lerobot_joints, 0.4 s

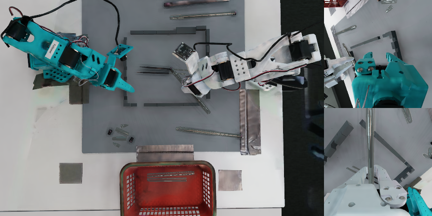R joints -14 -40 59 44 33, -60 -51 54, -13 44 -89, -71 58 39, 8. L joints 31 -84 79 55 7, -67 79 67, -27 -57 -77, 23 74 -63, 25. Camera -117 -19 865, 1 2 -100, 5 -100 -2
{"right_j1.pos": -14.1, "right_j2.pos": -39.9, "right_j3.pos": 58.7, "right_j4.pos": 44.0, "right_j5.pos": 33.1, "right_grip.pos": 7, "left_j1.pos": 31.3, "left_j2.pos": -84.2, "left_j3.pos": 78.6, "left_j4.pos": 55.2, "left_j5.pos": 7.3, "left_grip.pos": 22}

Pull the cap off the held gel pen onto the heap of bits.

{"right_j1.pos": -6.2, "right_j2.pos": -48.4, "right_j3.pos": 68.3, "right_j4.pos": 30.9, "right_j5.pos": 24.9, "right_grip.pos": 0, "left_j1.pos": 31.3, "left_j2.pos": -84.2, "left_j3.pos": 78.6, "left_j4.pos": 55.2, "left_j5.pos": 7.3, "left_grip.pos": 22}
